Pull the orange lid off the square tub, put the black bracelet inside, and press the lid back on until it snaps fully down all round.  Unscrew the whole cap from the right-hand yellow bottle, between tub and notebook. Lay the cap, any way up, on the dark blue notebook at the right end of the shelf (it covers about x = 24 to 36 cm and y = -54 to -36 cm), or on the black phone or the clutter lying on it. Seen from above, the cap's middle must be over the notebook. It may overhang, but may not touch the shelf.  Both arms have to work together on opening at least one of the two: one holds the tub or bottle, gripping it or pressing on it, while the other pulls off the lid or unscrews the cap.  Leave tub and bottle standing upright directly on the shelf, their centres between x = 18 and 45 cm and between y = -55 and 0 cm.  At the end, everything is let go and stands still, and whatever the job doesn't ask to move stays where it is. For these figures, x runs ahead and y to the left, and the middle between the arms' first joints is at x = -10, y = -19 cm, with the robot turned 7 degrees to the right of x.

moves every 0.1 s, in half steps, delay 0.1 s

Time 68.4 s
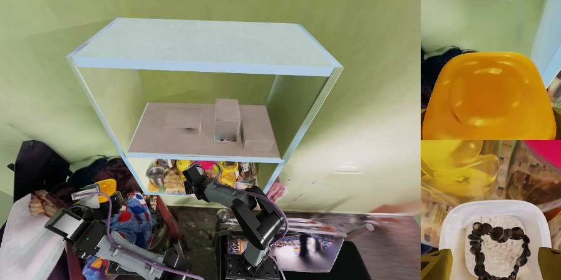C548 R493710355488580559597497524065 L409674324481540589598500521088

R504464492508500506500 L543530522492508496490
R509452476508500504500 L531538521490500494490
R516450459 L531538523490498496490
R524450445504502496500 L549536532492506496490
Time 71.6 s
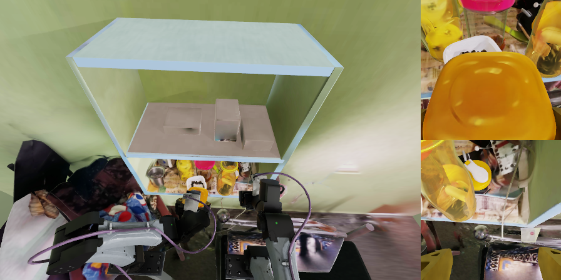C548 R552677327501570571600495504065 L495700329515546588599497485088

R487500489498492502500 L516492509522478489490
R491500488 L511486512522480489490
R493500488 L509484512520482489490
R494498490 L504484510518482491490
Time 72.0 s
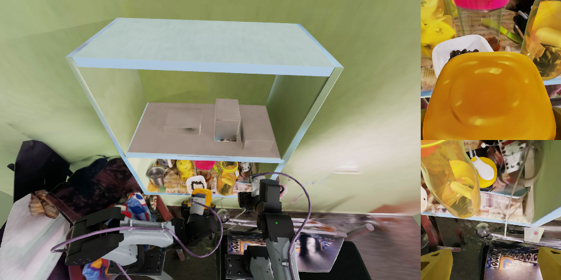C548 R551677326498571570600496507065 L499703328512542590599497488088

R496496494 L504486508518484491490
R498496498 L502488508518484493490
L500492508516484495490
L498488510516486495490
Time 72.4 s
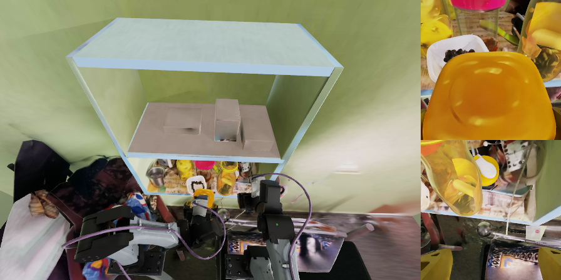C548 R550677325497571570600496507065 L501704328510540591599497490088

L494482510514486493490
L490480508514488493490
L488482509512488495490
L488482509512490495490
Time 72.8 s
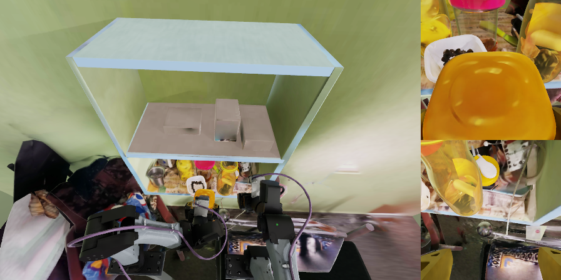C548 R550677325497571570600497507065 L502704328510539591600496491088

L488484509512490495490
L490486508512490497490
L490490506508492498490
L492494504506494500490
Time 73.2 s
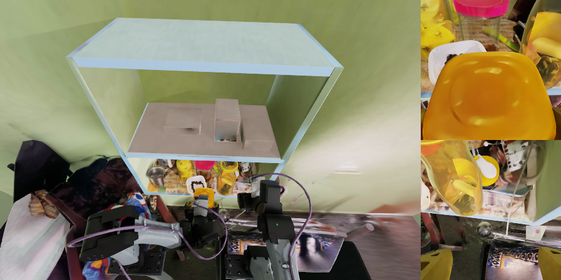C548 R550677325497571570600496507065 L501702329507535593600494494088

L496498502
hold
hold
hold
